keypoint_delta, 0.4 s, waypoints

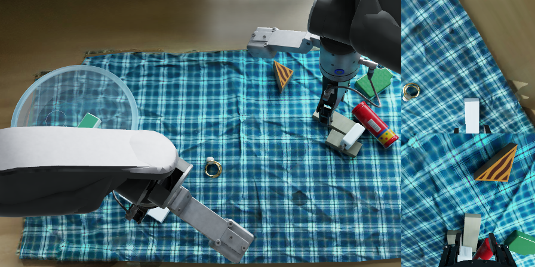R 187 822 341, 15 98 -8, 50 -1 86, 44. L -124 800 178, -15 98 11, -54 1 -84, 41. Camera 865, -5 94 34, 100 5 0

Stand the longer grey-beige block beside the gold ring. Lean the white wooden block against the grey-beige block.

R497525498498500504500499492 L494536501496500494501502501
